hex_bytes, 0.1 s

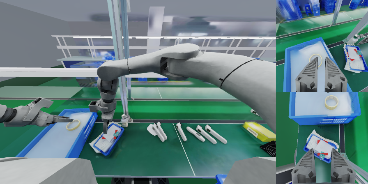R -207 487 321, -21 98 0, -2 0 100, 78. L -475 448 347, 20 82 54, 94 1 -35, 32. Base. Camera 642, 0 54 84, 100 0 0

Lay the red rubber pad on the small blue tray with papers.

7F97FF7FF80080080058C800800800800800800B73800800800
